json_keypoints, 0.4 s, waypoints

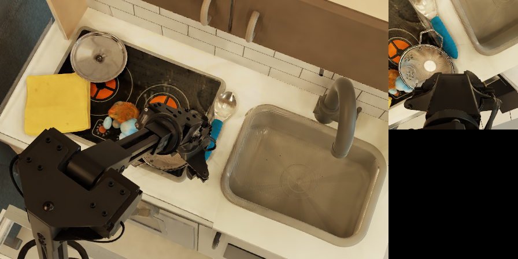R 250 -50 126, 0 0 -100, -49 -87 0, 35. Camera 29 -161 989, 30 13 -95, 40 -91 0
{"arm": {"points": [249.3, -49.9, 245.6, 262.9, -26.1, 125.5, 236.1, -74.2, 125.6]}}

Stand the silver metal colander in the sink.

{"arm": {"points": [249.6, -50.8, 221.1, 252.9, -42.4, 101.0, 243.1, -59.9, 101.2]}}
